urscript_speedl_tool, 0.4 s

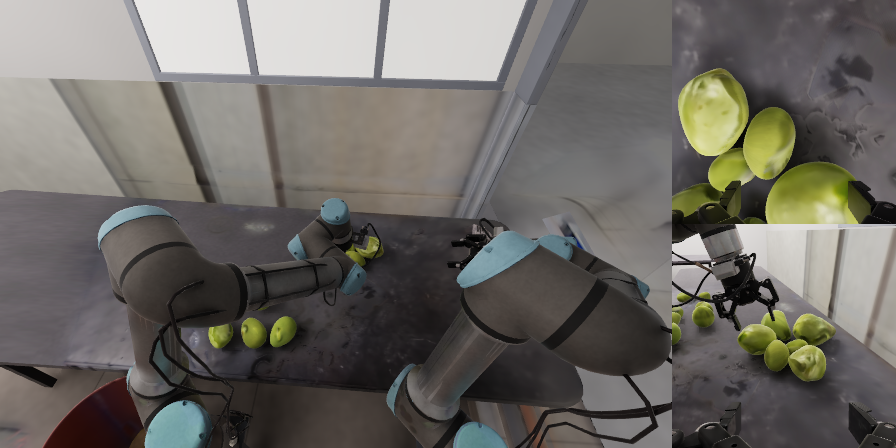R 374 757 611, -81 47 34, 38 -1 92, 87. L 36 838 669, 11 96 27, -33 29 -90, 88. Camera 949, 1 71 70, 100 -1 0

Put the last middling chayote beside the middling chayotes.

speedl(in_tool([0.000, 0.000, 0.000, 0.00, 0.00, 0.00]), a=5) # right
rq_move(0) # right
speedl(in_tool([0.002, 0.000, 0.000, 0.02, -0.02, -0.10]), a=5) # left
rq_move(1) # left
